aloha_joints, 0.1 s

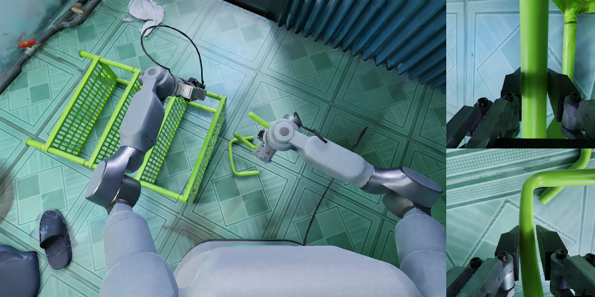R joints -24 61 -40 94 -55 -5 -77, 442 -73 155, 24 1 -97, 56 82 15, 17. L joints 19 -61 12 -52 33 -19 54, 657 183 181, 34 -41 -84, -82 31 -48, 22. Camera 159 103 1103, 26 0 -97, -1 -100 0
[0.335, -1.069, 0.210, -0.911, 0.575, -0.336, 0.946, 0.21, -0.422, 1.065, -0.691, 1.633, -0.968, -0.086, -1.340, 0.17]

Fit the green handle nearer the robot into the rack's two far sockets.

[0.329, -1.081, 0.213, -0.890, 0.580, -0.354, 0.925, 0.00, -0.370, 1.102, -0.769, 1.568, -1.027, -0.075, -1.331, 0.00]
